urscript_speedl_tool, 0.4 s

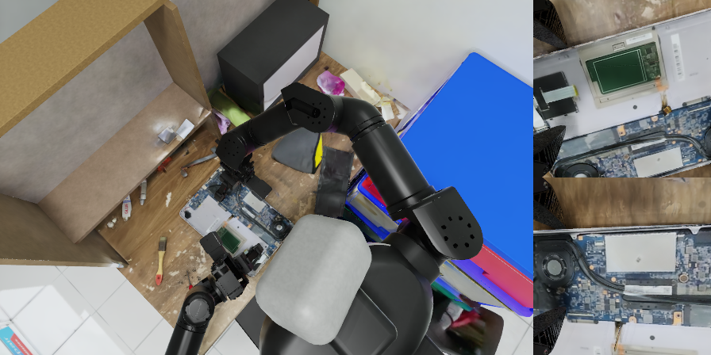R -126 1085 278, -16 98 -9, -63 -18 -76, 92. L -72 1078 51, 11 94 31, 81 -27 52, 92. Camera 1092, 0 96 29, 100 0 0

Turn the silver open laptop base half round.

speedl(in_tool([-0.019, 0.021, 0.005, -0.04, -0.03, -0.28]), a=5) # right
rq_move(0) # right
speedl(in_tool([-0.007, 0.042, 0.013, 0.08, -0.02, -0.28]), a=5) # left
rq_move(3) # left
